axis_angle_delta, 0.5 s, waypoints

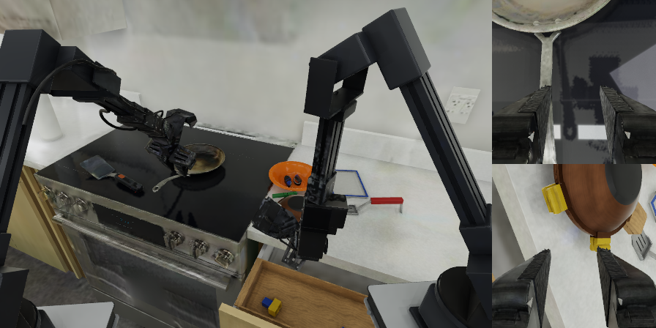R 303 -169 72, 75 -20 -63, 46 -53 71, 37. L 563 165 93, 44 -11 -89, -48 -87 -13, 39. Camera -186 16 596, 84 -6 -54, -8 -100 0

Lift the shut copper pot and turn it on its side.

right position: -1.7 1.9 -1.5; rotation: 0.56 0.08 -0.82 35.9; gripper: 3.6
left position: -8.9 -11.6 2.1; rotation: -0.22 -0.53 -0.82 34.3; gripper: 4.0
